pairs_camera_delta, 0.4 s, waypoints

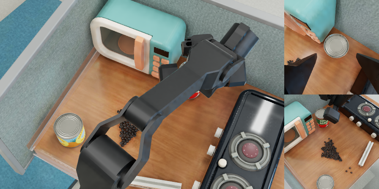R 126 -42 891, -6 -1 100, 99 -10 6, 86. Camera 853, 0 -51 -86

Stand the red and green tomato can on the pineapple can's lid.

position x=-2 y=-4 z=+56 rotation rx=+0.0 ry=+0.3 rz=+0.3 grip=-1
